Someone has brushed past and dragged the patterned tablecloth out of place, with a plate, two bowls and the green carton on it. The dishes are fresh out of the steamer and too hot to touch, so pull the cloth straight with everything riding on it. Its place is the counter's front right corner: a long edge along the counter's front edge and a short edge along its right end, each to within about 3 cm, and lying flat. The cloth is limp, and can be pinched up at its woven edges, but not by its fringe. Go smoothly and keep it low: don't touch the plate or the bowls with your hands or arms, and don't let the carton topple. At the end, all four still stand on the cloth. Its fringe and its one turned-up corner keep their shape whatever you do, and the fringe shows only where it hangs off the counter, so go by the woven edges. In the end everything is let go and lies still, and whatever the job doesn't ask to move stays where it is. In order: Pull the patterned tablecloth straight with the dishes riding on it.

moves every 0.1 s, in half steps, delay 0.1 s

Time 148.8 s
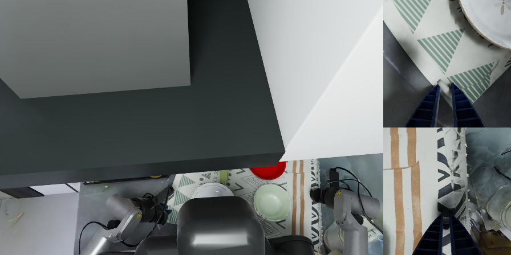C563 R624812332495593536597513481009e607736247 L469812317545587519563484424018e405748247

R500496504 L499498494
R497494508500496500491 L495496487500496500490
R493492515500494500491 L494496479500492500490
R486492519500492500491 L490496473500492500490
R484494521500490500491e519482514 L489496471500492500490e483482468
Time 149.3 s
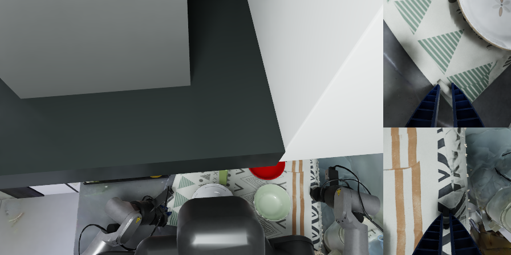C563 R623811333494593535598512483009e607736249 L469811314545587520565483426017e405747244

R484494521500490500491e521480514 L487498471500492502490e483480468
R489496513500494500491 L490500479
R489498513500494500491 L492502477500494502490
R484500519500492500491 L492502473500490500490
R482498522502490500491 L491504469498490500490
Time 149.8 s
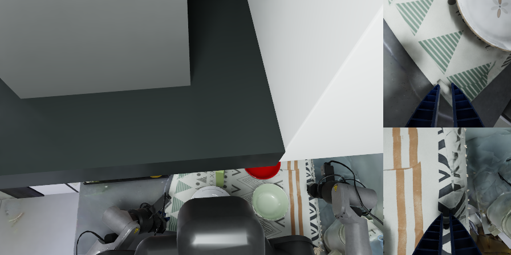C563 R620810337492594535599512490009e610734252 L468810308544587524570484430017e403744237

R484498521502492502491e510488517 L491502471500492502490
R489498515e513486513 L492502481
R489498513500494500491 L494502483500494500490
R487500515500494500491 L494502481500494500490
R486498517500494500491 L492502477498494502490
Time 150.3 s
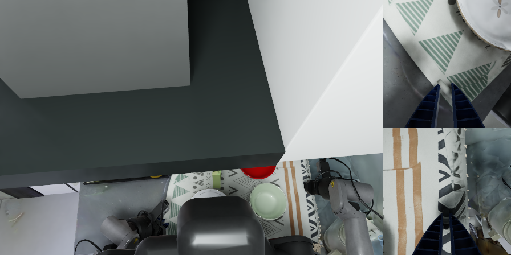C563 R617810341490593534599512496009e611732255 L467810303542587526574484434017e404742229

R487498515500494500491 L494502481498494502490
R489498515502494500491 L494502481500494502490
R489498513 L496502484
R491498511500496502491e509490511 L495502486500496500490
R491498511e509488511 L495502487498496500490
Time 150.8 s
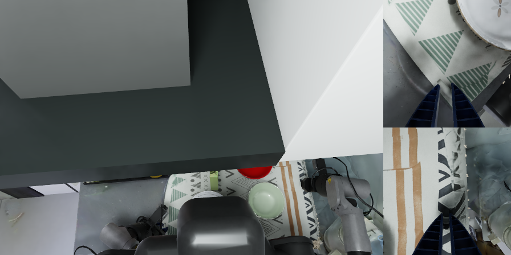C563 R615810343488593534599512500009e611732258 L466810299541587528577484438017e405740224

R493498511502496500491 L495502487498496500490
R491500511 L495502489500496502490
R491498509500496500491 L495502489
R491498509 L497502490500496502490
R493498509 L497502490
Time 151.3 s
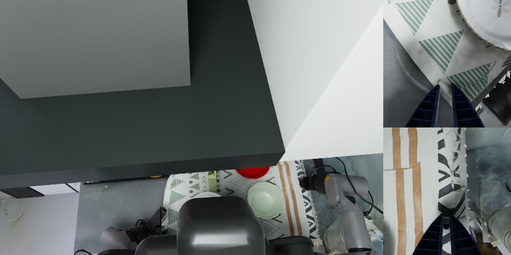C563 R613810345487594533599512503009e612731260 L466810297540587529578484440017e406739220

R495498508502498500491 L497502492
R495498508 L497502492498498500490
R493498507502496500491 L497502492
R493498509e505492509 L497502492500496500490
R493500507e505492509 L497502492
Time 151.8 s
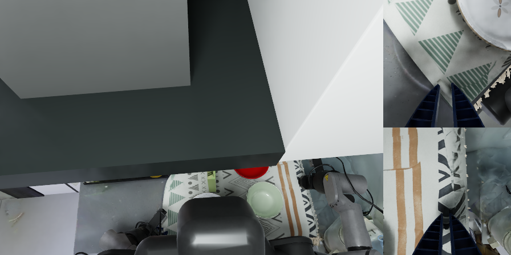C563 R612810346487593533599512505009e612731261 L466810295540587530579484441017e406738218

R493498507 L495502491
R493498507500498502491 L495500491
R493498507 L495500491500498502490
R493498507500498500491 L495502493
R493498507 L497504494498498502490
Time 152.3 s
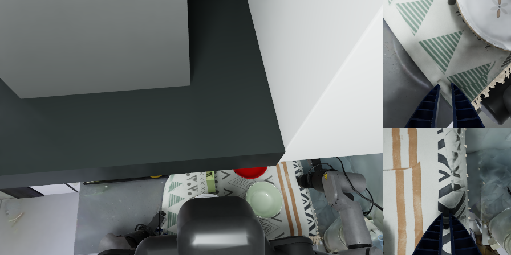C563 R611811347486594533599512506009e613730262 L465810293540587531580484443017e407737216

R495496506 L497502494
R497496506 L496502496
R497498506 L496502496
R498498504 L496502498
R498498504 L496502498
R498498504 L498502498
R498498504
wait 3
R500496500500498500522 L498498500500500500515
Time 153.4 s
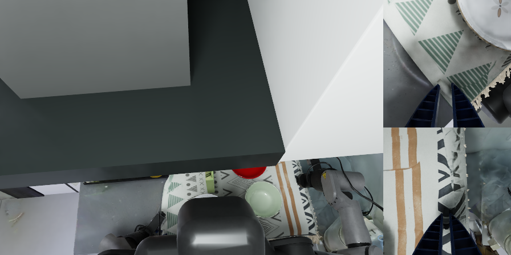C563 R611810348486594533599512507009e613730263 L465810293539587530581484443017e407736215

R502494500500498500522 L498496500500500500515
R506480499500500500532 L494480499500500496527
R511466495500500502518 L494462503503498494517
R531438489500500500529 L473434506503498490529
R550418483498500500521 L457410504501500484522
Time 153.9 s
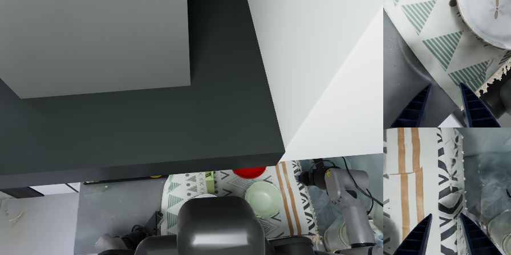C563 R612804348485593534599513507049e615727262 L463805292541586530581481444050e404732215

R560420481498500498527e537436489 L443414509503500488527
R562434482498500498517e533436489 L443428509503500490517
R540468484498500498509 L467462505503500494509
R517494488 L488490503
R501506490 L502496502
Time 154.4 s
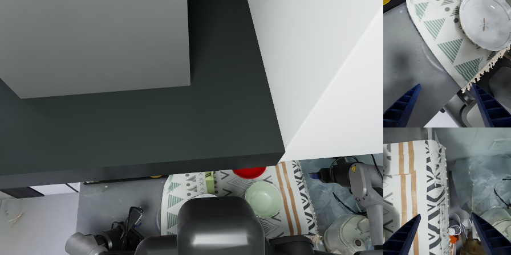C563 R624788346486593534599512507081e621716260 L452789293548582531579475443081e391712215

R499504494 L504496504
R496504496 L504496504
R497504494 L504496504
R498502496 L504496502
R500502496
hold
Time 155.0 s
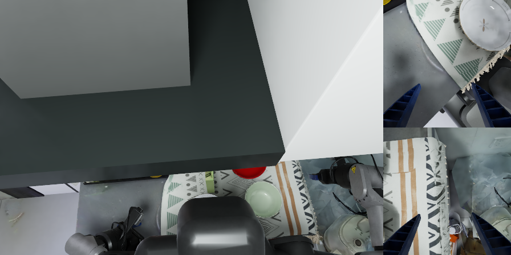C563 R624789345486593533599512507081e621716259 L452789293549582531579475443081e392712215

hold
hold
hold
hold
hold
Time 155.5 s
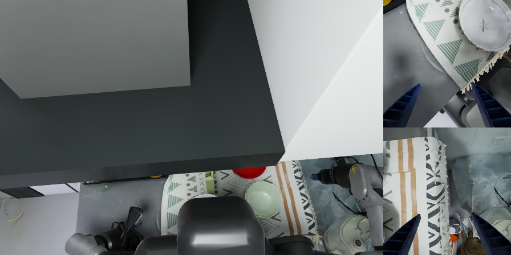C563 R624789345486593533599512507081e621716259 L453789293549582531578475443081e392712215

hold
hold
hold
hold
hold
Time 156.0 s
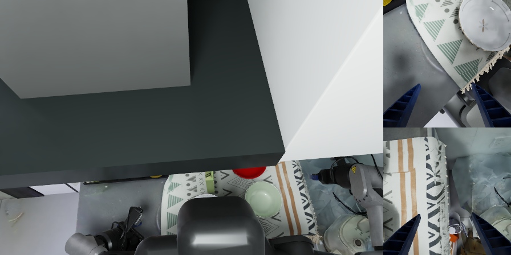C563 R624789345486593533599512507081e621716259 L453789293549582531578475443081e392712215

hold
hold
hold
hold
hold
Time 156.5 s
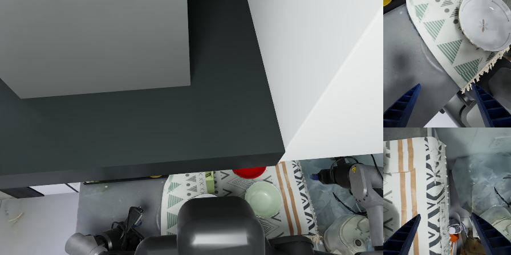C563 R624789345486593533599512507081e621716259 L453789293549582531578475443081e392712215

done
